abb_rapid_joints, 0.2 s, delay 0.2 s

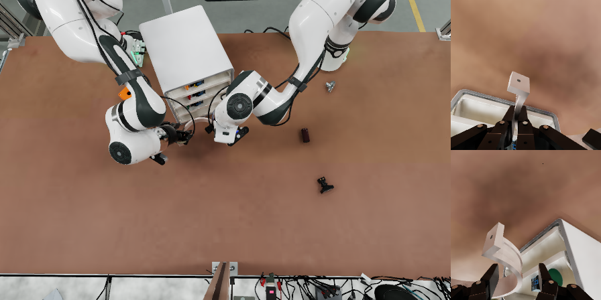R joints 19 31 8 -95 28 101 46, 455 -158 157, -54 31 -79, -51 -86 1, 54. L joints -35 37 -14 -85 -16 118 -79, 434 -30 159, -28 -24 -93, 67 -75 -1, 8. Camera 859 32 1049, -33 -2 -94, 0 100 -2
T_ROB_R: MoveAbsJ [19.0,31.0,7.7,-95.3,28.4,100.8,46.0], vmax, fine, tool0;
T_ROB_R: g_MoveTo 53.8;
T_ROB_L: MoveAbsJ [-35.3,37.5,-13.6,-84.8,-16.2,118.0,-79.5], vmax, fine, tool0;
T_ROB_L: g_MoveTo 7.9;

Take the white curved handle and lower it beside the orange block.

T_ROB_R: MoveAbsJ [18.9,30.9,7.9,-95.6,28.4,100.7,44.4], vmax, fine, tool0;
T_ROB_R: g_MoveTo 13.7;
T_ROB_L: MoveAbsJ [-35.2,37.5,-13.7,-84.8,-16.2,118.0,-79.5], vmax, fine, tool0;
T_ROB_L: g_MoveTo 0.3;
